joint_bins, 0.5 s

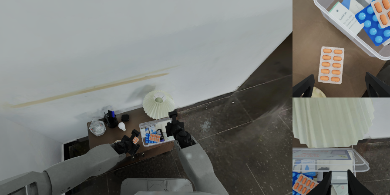R joints 16 -6 18 95 -4 -34 -6, 469 -76 189, 68 15 -71, 23 -97 1, 22. L joints 16 44 -74 -84 51 19 -15, 382 154 61, 40 -27 -87, -58 -82 -1, 72. Torso joints -340. Base. Camera 159 59 1020, 51 1 -86, 1 -100 -1

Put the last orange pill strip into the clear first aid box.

128 128 128 128 128 128 128 50 136 126 127 137 119 145 149 200 128 128 128 128
